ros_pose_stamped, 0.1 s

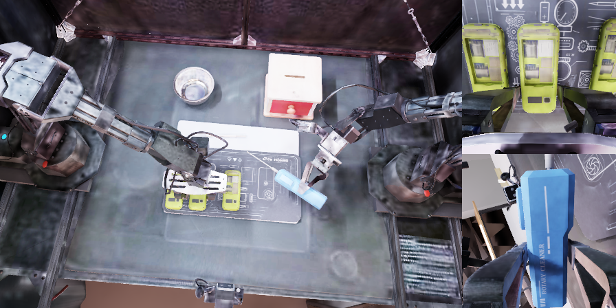R -69 -169 107, -66 57 -49, 34 -35 -87, 35. L -89 92 26, -1 0 -100, 2 -100 0, 46. Camera -293 4 865, 37 1 -93, 7 -100 2
right_pose: {position: {x: -0.0689, y: -0.1693, z: 0.1071}, orientation: {x: -0.791, y: -0.344, z: 0.219, w: 0.456}}
right_gripper: {position: 0.0349}
left_pose: {position: {x: -0.0889, y: 0.0924, z: 0.0262}, orientation: {x: -1.000, y: -0.010, z: 0.003, w: 0.002}}
left_gripper: {position: 0.0462}

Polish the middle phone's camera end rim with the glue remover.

right_pose: {position: {x: -0.0689, y: -0.1694, z: 0.1071}, orientation: {x: -0.791, y: -0.344, z: 0.219, w: 0.456}}
right_gripper: {position: 0.0000}
left_pose: {position: {x: -0.0882, y: 0.0919, z: 0.0260}, orientation: {x: -1.000, y: -0.010, z: 0.002, w: 0.000}}
left_gripper: {position: 0.0071}
